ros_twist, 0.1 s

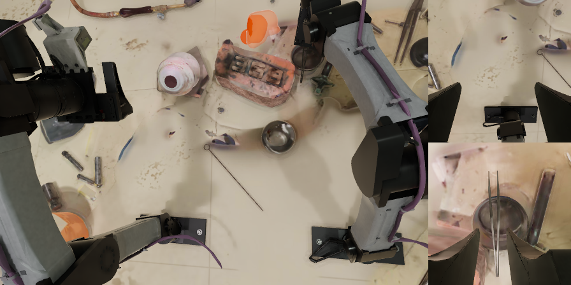R 527 -138 123, 64 -8 -76, -17 -99 -4, 31. L 275 293 308, 49 -1 -87, -1 -100 0, 87. Camera 110 -29 732, 21 21 -96, 5 -98 -21

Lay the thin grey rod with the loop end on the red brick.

right_twist: {linear: {x: -0.248, y: 0.129, z: 0.007}, angular: {x: -0.05, y: 0.03, z: 0.55}}
right_gripper: {position: 0.031}
left_twist: {linear: {x: 0.000, y: 0.000, z: 0.000}, angular: {x: 0.00, y: 0.00, z: 0.00}}
left_gripper: {position: 0.087}
